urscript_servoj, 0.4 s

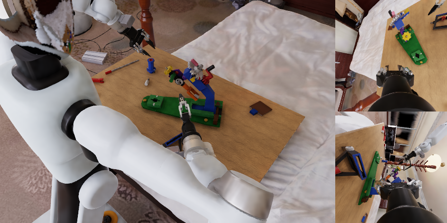R joints 33 9 -112 120 -37 -5 42, 407 -114 285, 62 79 1, -13 9 99, 100. L joints -95 -54 138 -114 -73 12 11, 543 194 322, 56 -25 -79, -83 -17 -54, 43. Camera -198 -616 1003, 52 49 -70, 69 -72 0
servoj([0.5800, 0.1657, -1.9581, 2.1029, -0.6507, -0.0902, 0.7355]) # right
rq_move(1) # right
servoj([-1.6542, -0.9477, 2.4009, -1.9963, -1.2737, 0.2063, 0.1967]) # left
rq_move(146) # left

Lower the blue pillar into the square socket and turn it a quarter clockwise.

servoj([0.6693, 0.0403, -1.9298, 2.0291, -0.9814, 0.0695, 0.7227]) # right
rq_move(0) # right
servoj([-1.6408, -0.9674, 2.4591, -2.0208, -0.9782, 0.1403, 0.1052]) # left
rq_move(148) # left
